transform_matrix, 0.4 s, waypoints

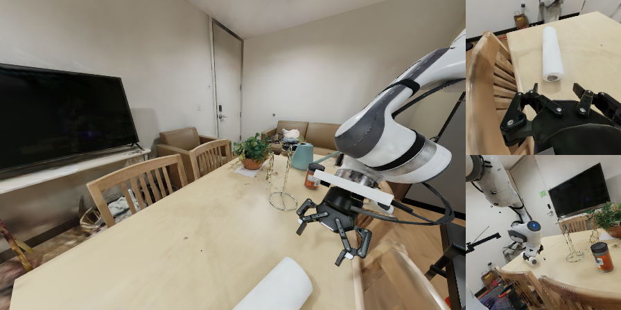R 420 217 95, 2 73 -68, 100 -7 -5, 88. Camera 370 512 438, 74 -56 -37, -60 -80 -1
matrix: 0.084 0.996 0.023 0.420 0.676 -0.074 0.733 0.217 0.732 -0.046 -0.680 0.095; gripper: 0.088

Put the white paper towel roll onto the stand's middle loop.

matrix: 0.069 0.997 0.028 0.426 0.668 -0.067 0.741 0.224 0.741 -0.032 -0.671 0.091
